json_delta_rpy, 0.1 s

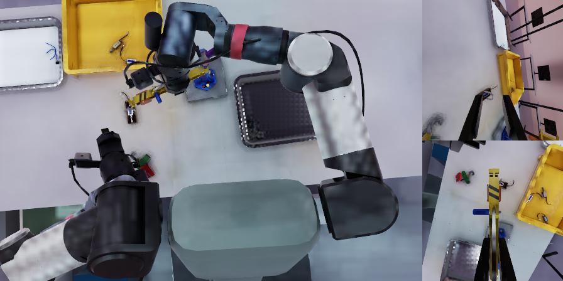R 341 144 258, -7 20 -98, 93 36 1, 9. L 215 360 141, 75 36 -56, 64 -13 76, 31. Camera 64 52 1138, 11 -1 -99, -8 -100 0

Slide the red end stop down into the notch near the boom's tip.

{"right": {"grip": 0.20}, "left": {"position": {"x": -7.1, "y": 3.9, "z": -4.6}, "rotation": {"roll": -7.3, "pitch": 1.5, "yaw": 5.8}, "grip": 0.74}}
